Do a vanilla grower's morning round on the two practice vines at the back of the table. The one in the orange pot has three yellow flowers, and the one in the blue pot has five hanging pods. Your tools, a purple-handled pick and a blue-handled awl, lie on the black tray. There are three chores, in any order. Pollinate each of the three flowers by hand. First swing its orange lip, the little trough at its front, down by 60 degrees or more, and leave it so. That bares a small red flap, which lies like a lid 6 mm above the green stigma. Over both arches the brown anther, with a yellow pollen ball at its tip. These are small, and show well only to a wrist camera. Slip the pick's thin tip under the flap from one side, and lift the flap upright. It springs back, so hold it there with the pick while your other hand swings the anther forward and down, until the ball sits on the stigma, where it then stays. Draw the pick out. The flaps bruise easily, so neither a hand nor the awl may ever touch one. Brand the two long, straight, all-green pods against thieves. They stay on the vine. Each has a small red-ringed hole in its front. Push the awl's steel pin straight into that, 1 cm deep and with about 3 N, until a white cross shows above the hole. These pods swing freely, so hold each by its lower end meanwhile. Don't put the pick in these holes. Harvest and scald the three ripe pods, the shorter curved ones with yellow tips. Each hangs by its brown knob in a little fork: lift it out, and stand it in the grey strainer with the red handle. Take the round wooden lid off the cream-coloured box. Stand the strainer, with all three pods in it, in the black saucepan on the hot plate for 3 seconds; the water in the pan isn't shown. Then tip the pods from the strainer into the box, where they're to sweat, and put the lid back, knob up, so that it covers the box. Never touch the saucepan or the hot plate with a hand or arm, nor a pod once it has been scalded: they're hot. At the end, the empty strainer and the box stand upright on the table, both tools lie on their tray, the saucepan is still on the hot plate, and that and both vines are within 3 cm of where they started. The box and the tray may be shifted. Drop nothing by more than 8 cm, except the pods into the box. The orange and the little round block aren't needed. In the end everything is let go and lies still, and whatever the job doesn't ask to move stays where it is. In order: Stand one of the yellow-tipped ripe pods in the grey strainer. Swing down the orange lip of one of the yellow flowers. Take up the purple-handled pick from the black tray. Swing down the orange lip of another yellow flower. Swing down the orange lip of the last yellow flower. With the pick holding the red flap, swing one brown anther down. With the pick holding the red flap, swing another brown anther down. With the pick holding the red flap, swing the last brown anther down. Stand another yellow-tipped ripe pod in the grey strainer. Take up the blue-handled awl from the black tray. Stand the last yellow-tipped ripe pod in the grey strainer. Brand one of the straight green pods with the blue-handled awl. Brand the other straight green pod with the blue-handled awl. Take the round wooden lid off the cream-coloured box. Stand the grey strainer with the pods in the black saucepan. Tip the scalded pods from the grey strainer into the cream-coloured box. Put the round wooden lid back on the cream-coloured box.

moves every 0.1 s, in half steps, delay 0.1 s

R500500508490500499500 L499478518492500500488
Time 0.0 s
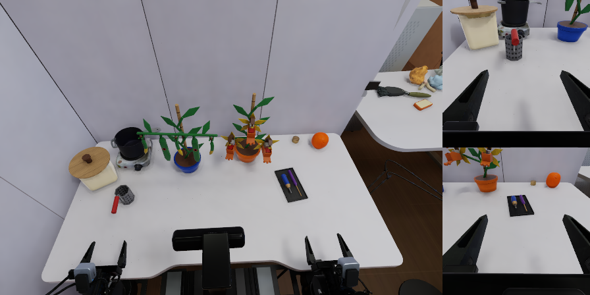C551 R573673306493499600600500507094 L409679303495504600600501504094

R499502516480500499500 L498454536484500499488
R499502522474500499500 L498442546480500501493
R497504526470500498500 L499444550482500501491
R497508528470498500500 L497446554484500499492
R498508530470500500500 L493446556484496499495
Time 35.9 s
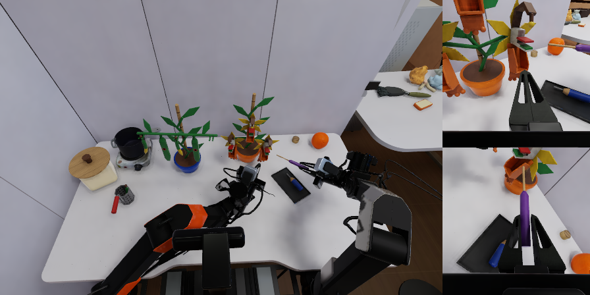C551 R567668367429535561546457578012 L534667369549499587587500451000

R486502503 L504474498504500498500
R488502503 L504474498506498496500
R486502503 L504476498504498496500
R486502503500498500490 L506474496
R490502501 L504482498
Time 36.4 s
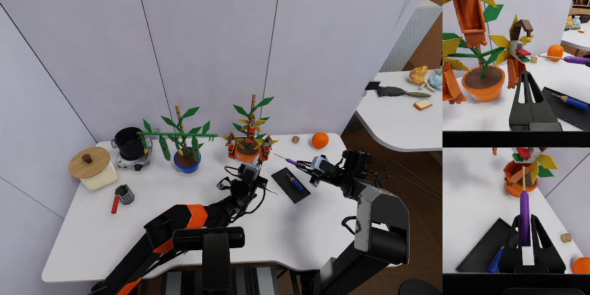C551 R564667368428534561545456578012 L534663369548496588588499452000

R494504500 L502490498
R496504500 L500492498
R496504500 L500494498
R496504498 L500494498
R498504498 L500494498
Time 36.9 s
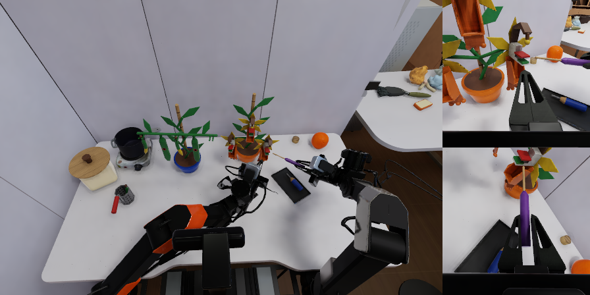C551 R564667368428534561545456578012 L535663369548496588588499452000

L500494498
hold
hold
hold
hold
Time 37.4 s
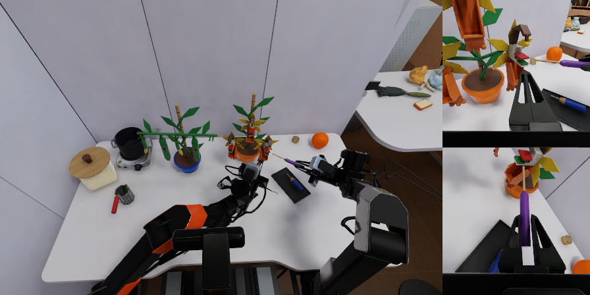C551 R564667368428534560545456578012 L535662369548496588588499452000

R492500502
R486498503
R482496505
R482496507
R482496507 L508480508
R482496507 L515458517
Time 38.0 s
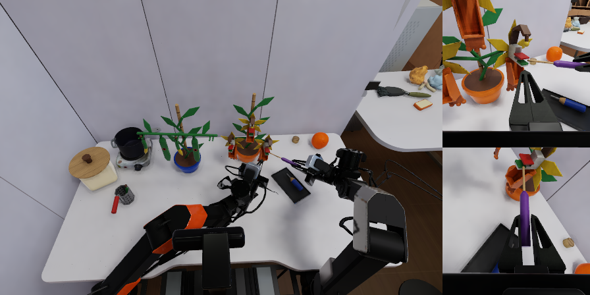C551 R560667370428535560545457578012 L535661369548496588588500452000

R488492505 L519440525
R494486506 L519440527
R500482508 L516454529
R500480508 L514468535
R500486506 L509486526
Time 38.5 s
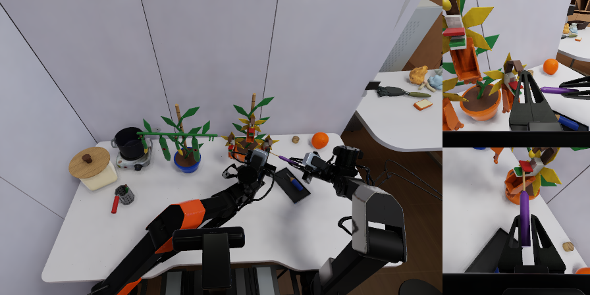C551 R559665371428535560545457578012 L540648373548495588588499452000

R500488506 L506496528
R502488508 L506502530
R502486508 L504504532
R502490506 L501504522
R500494506 L503502516
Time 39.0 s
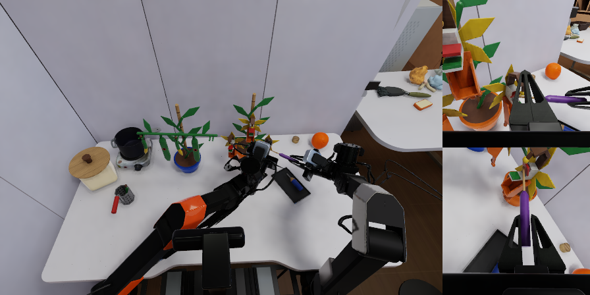C551 R559664372428535560545457578012 L541647379548495588588499452000

R500494506 L503502516
R502494508 L503504520
R502494508 L501506522
R502494508 L503506522
R500496506 L501504520
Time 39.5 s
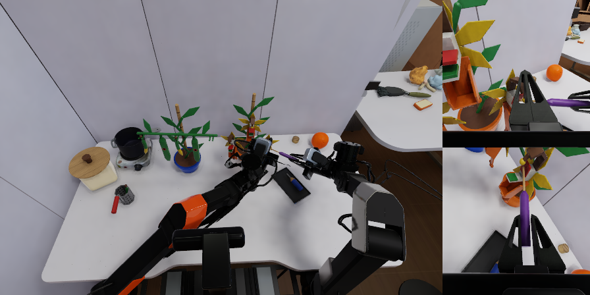C551 R559663373428535560545457578012 L542647382548495588588499452000

R500496504 L499504512
R500496502 L498504508
R502496502 L500502504
R502496504 L500504504
L500504504
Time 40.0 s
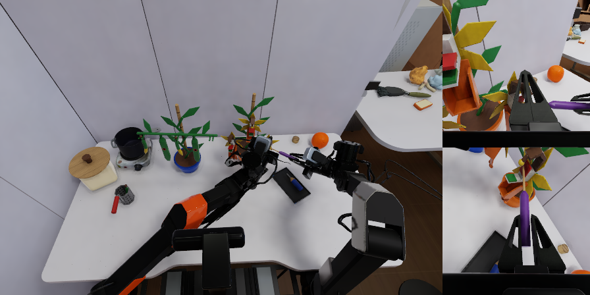C551 R559662373428535560545457578012 L542647383548495588588499452000

L500506504
L498504504
L498504504
hold
hold
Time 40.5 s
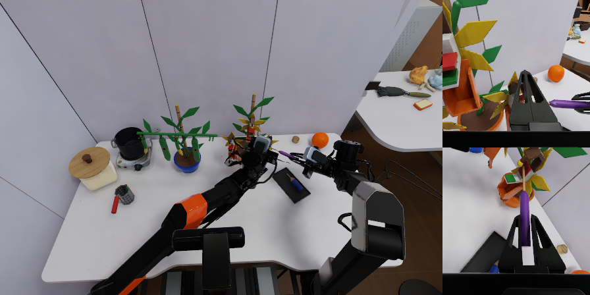C551 R559662374428535560545456578012 L542647384548495588588499452000

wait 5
L500508496
L498518492
L499524488
L499520484
L501522484
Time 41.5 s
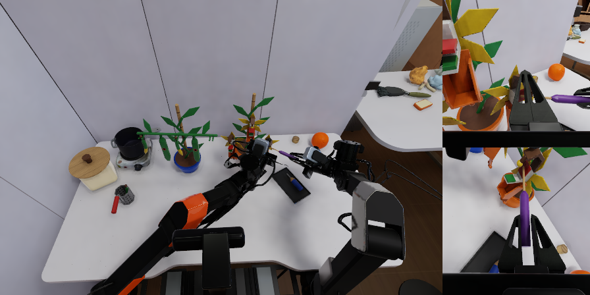C551 R559662374428535560545456578012 L541650383548494588588499452000

L501522484
L503522488
L503524490
L502526492
L502526494
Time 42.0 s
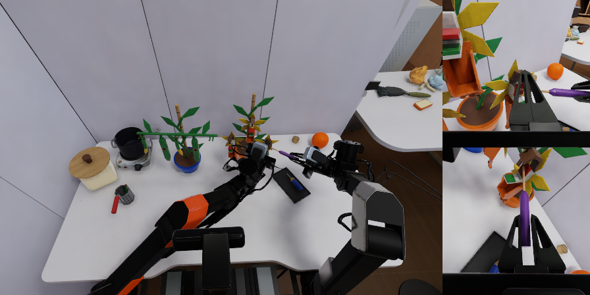C551 R559662374428535560545456578012 L541651380548493587588498452000

L502528496
L502530496
L502530498
L502528498498498506500
L502526500498498506500
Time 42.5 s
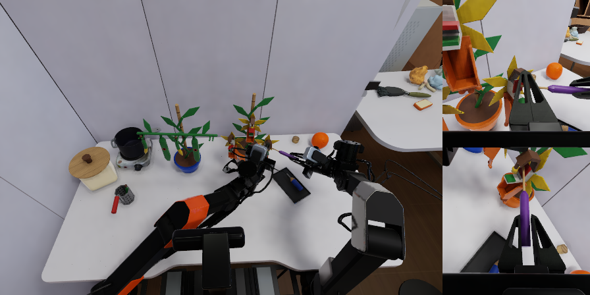C551 R559662374428535560545456578012 L541652380548492587587497452000

L504526500498498506500
L504524500496498506500
L504524502496498506500
L504522502496500506500
L504520500
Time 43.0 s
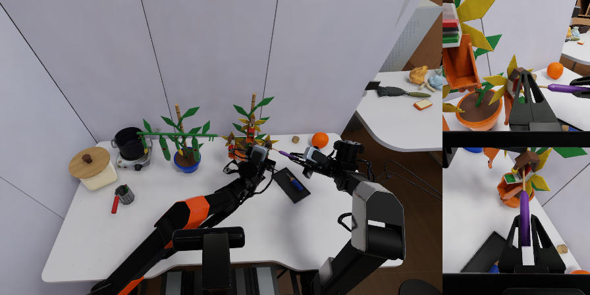C551 R559662374428535560545456578012 L541652379547492588588498452000

L504518500
L502516500
L502514500
L500508502
hold
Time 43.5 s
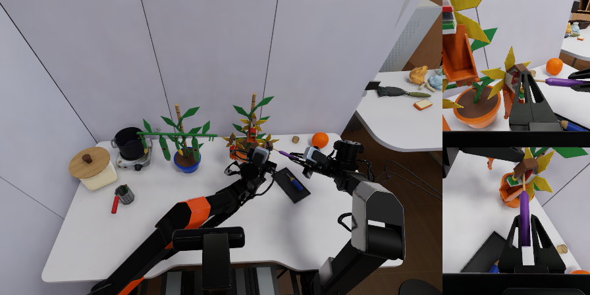C551 R559662374428535560545456578012 L542655379548494587588499452000

L496496504
L496496504
R515502491 L496496504
R531506482 L496496504
R549504475 L496496502
R558498471 L496496504
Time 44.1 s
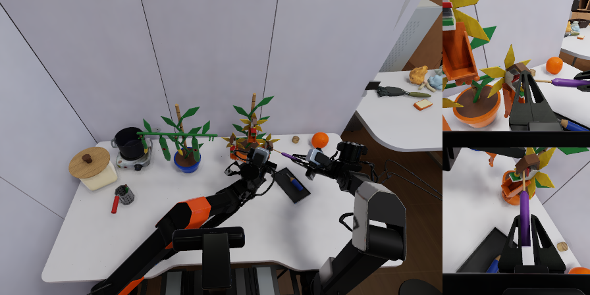C551 R563664371428535559544457579012 L542655379548495587587499451000

R525470473500506496490 L496484496
R489442479501510490490 L497472490
R469432480505504490490 L497466486
R461426478509502490490 L486460463504500494500
R461430480505506488490 L477454441506500492500
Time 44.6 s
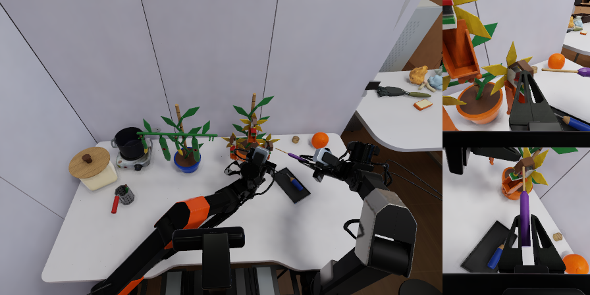C551 R564655367433540563547456577012 L540657378547499588588501453000

R455428480505504488490 L474448430506500492500
R447424483507502490490 L459430446509502490500
R441424487507502490490 L436416469509500490500
R448448493506500492490 L437418487509496490500
R462472500506496496490 L452428491509498490500
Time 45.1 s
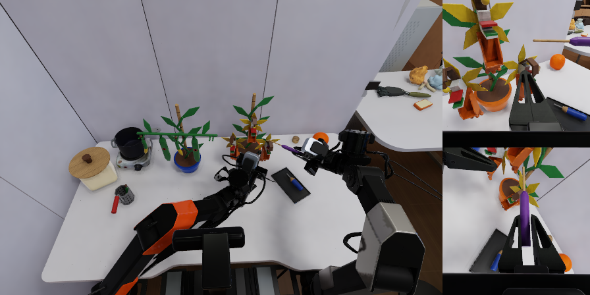C551 R554642365440544567547452574012 L530649370545496589589501455000

R476494505 L473446489509500490500
R482498507 L483460489506500492500
R484498507 L487460489506500492500
R488498505 L487458489506502492500
R490500505 L487456489506502492500
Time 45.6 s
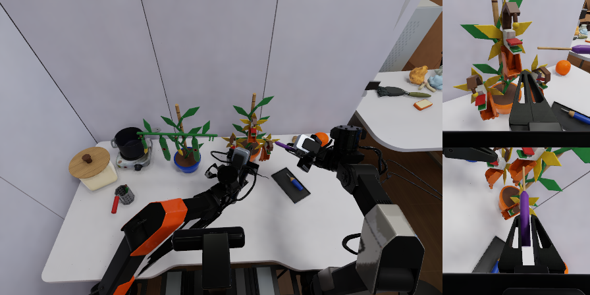C551 R549640366440544567545450574012 L523643370543494590590501457000

R490500505 L486456491506502492500
R490498505 L491458489506502492500
R490498505 L491460489506502492500
R494498504 L497464488506502492500
L499468488506502492500
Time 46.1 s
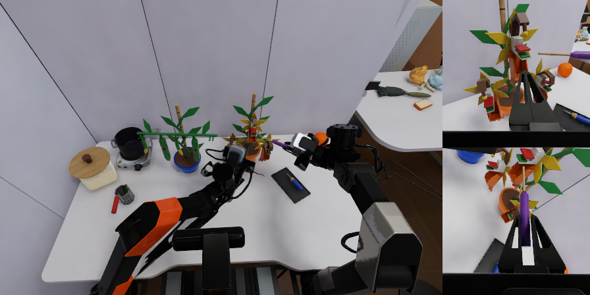C551 R547640367440544567545450574012 L520641371543493590590501457000

L503470488504502492500
L503470488504502494500
L503468488506502494500
L503468488506502492500
L501472490504502492500
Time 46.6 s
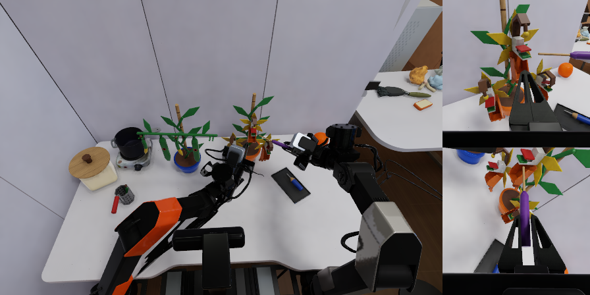C551 R547640367440544567545450574012 L520640371543492590590501457000

L500482494
L502490496
L502496498
hold
hold
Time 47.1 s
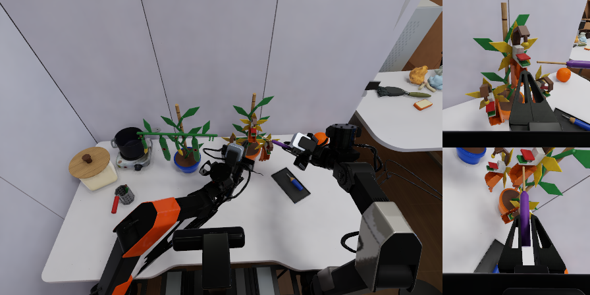C551 R547639367440544567545450574012 L519637370542490590590500457000

hold
R494498504
R488498507
R483498511
R481500511
R481502511 L504478508
R481502511 L507458516
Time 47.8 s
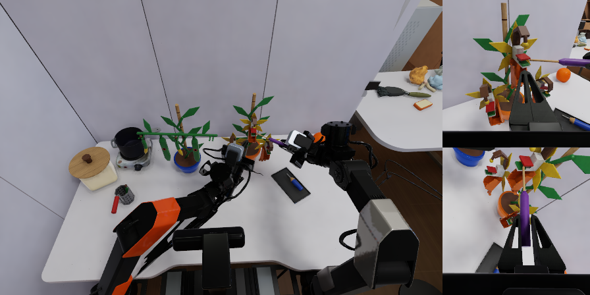C551 R544639369440544567545450573012 L520637370543490590590500457000

R487496509 L507442524
R494490508 L507438526
R498486506 L506452534
R498486506 L508466536
R498492504 L503486526
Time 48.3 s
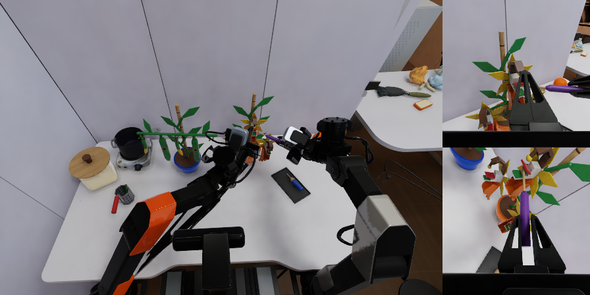C551 R542637371440543567545449573012 L523624374544489589590499456000

R500494506 L505496526
R500496506 L506500530
R500496506 L506502532
R502498504 L501504522
R502498504 L499502518
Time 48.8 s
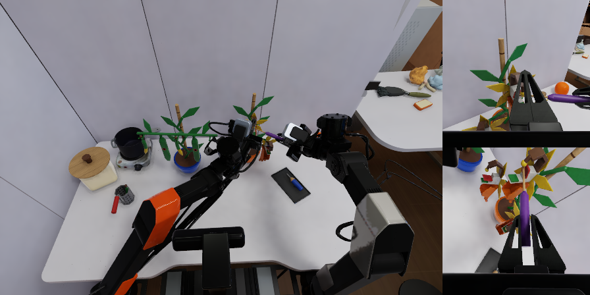C551 R542635372440543567545449574012 L525622380544489589590499456000

R502500504 L501500518
R502500504 L501500520
R502500504 L501504520
R502498504 L503504520
R502500504 L501502518
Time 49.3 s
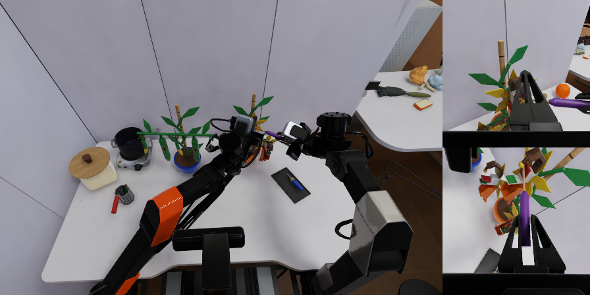C551 R542634373440543567545449574012 L526622383544489589590499456000

L497502514
L496504508
L496504506
L496504506
L496504506
L496502506
L496502504
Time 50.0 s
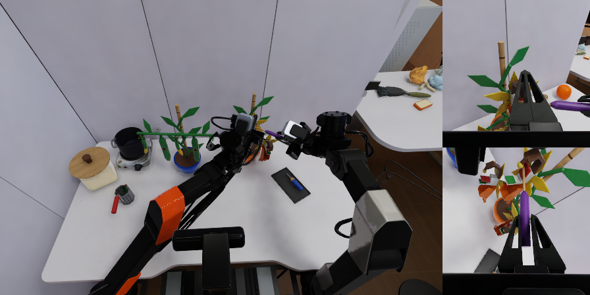C551 R542634373440543567545450574012 L526622385543489589590499456000

L498502502
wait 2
L500510498
L500518494
L501524490
L499520486
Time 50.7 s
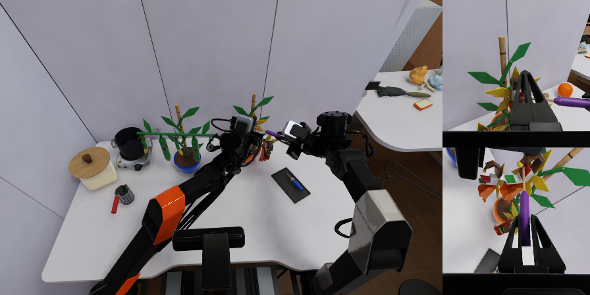C551 R542635373440544567545450574012 L526624385543489589590499457000

L501522486
L503522488
L505520490
L504522492
L504526492
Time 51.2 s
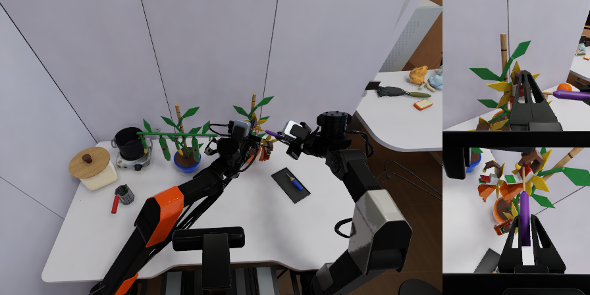C551 R542635373440544567545450574012 L525626382543487589590498456000

L504530494
L506530496
L506528500496498506500
L506526502496498506500
L506526502496500506500
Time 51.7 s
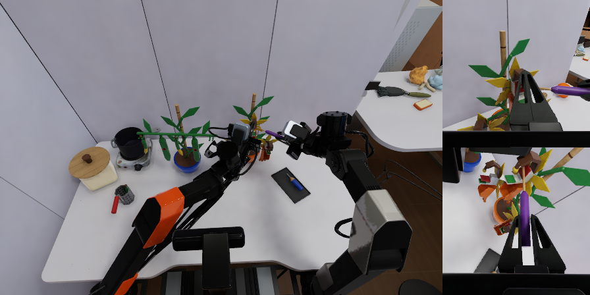C551 R542635373440544567545450574012 L525626381543486589590498457000

L506526502496500506500
L506526502496500506500
L506524502496500506500
L506522502498500506500
L504516502
L500504500
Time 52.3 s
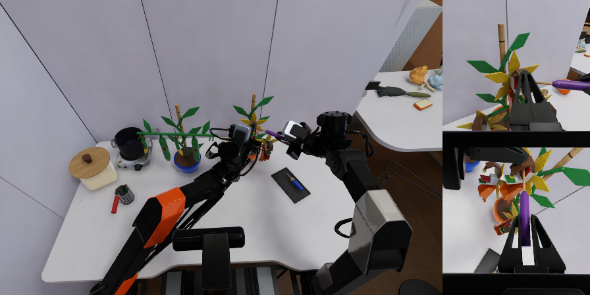C551 R542635373440544567545450574012 L525629382543489590590499457000

hold
hold
R517500491
R531500480
R546504468498504500490
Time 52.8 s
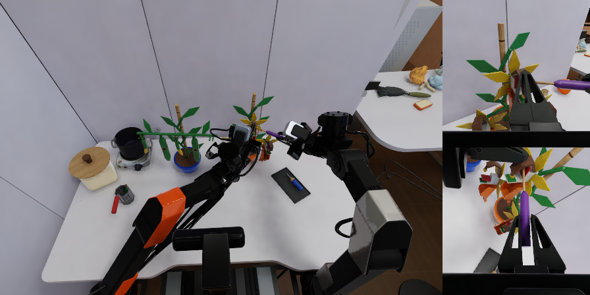C551 R543635373439544566545450574012 L525629382543489590590499457000

R550504459500506498490
R514524461502508496490 L497490490
R478542467500510492490 L491480479
R454550467500508492490 L489472473
R448548467500506492490 L478478459
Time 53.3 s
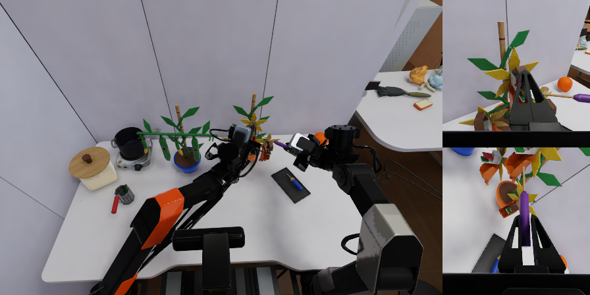C551 R547644366448548571549449571012 L525630379543491590590501457000

R446550467500506492490 L465484448502498494500
R444552469500506492490 L459486442502498494500
R443550473500504492490 L460506460500496494500
R445546479500502492490 L461530480498494496500
R447544483500502494490 L462548494498494498500
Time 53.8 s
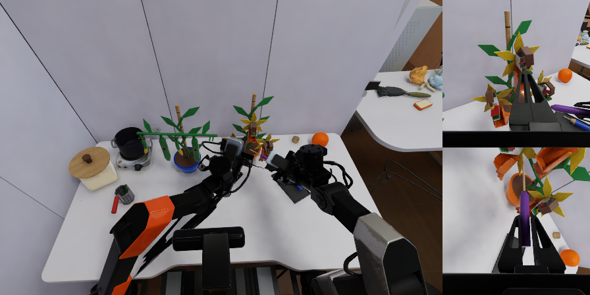C551 R537655362457551574551446567012 L517634371541493591591501459000

R465530488 L476526497
R468520502 L474522499500494496500
R467510518 L466524500500492492500
R461510526 L462540500498492494500
R471508518 L472524500500494496500
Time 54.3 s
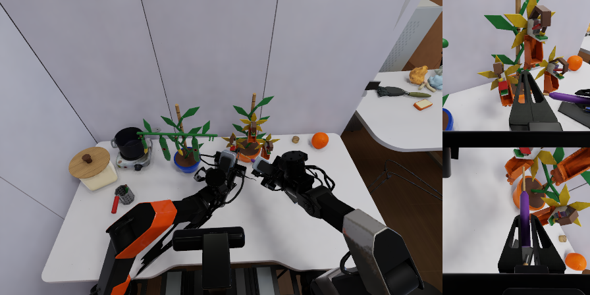C551 R529660363459552575551445566012 L511650370537498593593501463000

R483506509 L478514501500496496500
R492502504 L480508501502496494500
R494496502 L480508501502496494500
R496496500 L484506501502496494500
R496496500 L486500501502496494500
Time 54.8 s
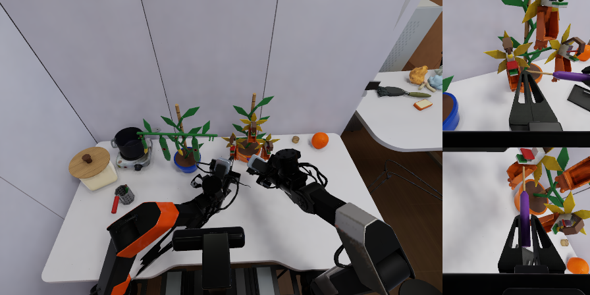C551 R527661364459553574550445567012 L507658369535501594594502465000

R496496500 L488494501502496494500
R498496500 L488490503502496492500
L490490503504498492500
L490492503504498494500
L490494501502498494500
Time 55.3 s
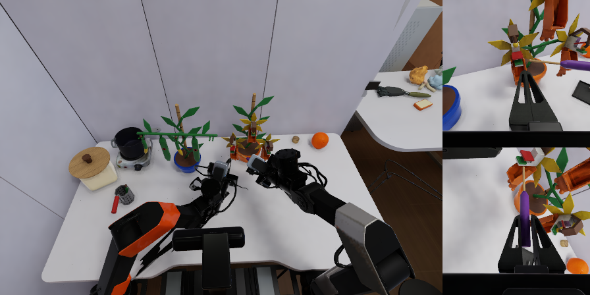C551 R527661364459552575550445567012 L505661369533502594594501467000

L494486502502498494500
L496478502504498492500
L498476502504498492500
L498476502504500492500
L498476502504500492500
